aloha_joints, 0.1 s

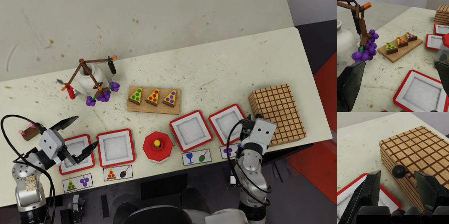R joints 3 -18 -31 -46 41 58 -29, 245 -315 86, 78 -46 -42, -51 -86 0, 40. L joints -14 48 14 -7 -34 24 -61, 294 149 136, 50 -84 -22, -86 -51 0, 82. Camera 68 -26 935, 28 -6 -96, -20 -98 0
[-0.236, 0.842, 0.250, -0.125, -0.597, 0.427, -1.069, 1.00, 0.047, -0.319, -0.533, -0.795, 0.720, 1.006, -0.508, 0.49]

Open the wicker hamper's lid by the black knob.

[-0.236, 0.842, 0.250, -0.125, -0.596, 0.427, -1.069, 1.00, 0.033, -0.356, -0.507, -0.729, 0.720, 0.955, -0.510, 0.48]
